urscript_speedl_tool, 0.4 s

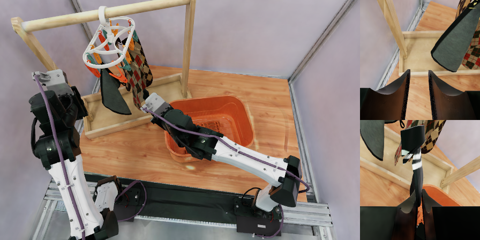R -57 626 394, -53 24 82, 72 -38 58, 4. L -338 569 381, -25 36 90, 96 -1 27, 28. Camera 944, 2 87 49, 100 -2 0

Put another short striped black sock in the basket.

speedl(in_tool([-0.077, 0.090, -0.035, 0.09, -0.35, -0.37]), a=5) # right
rq_move(255) # right
speedl(in_tool([0.000, 0.000, 0.000, 0.00, 0.00, 0.00]), a=5) # left
rq_move(176) # left
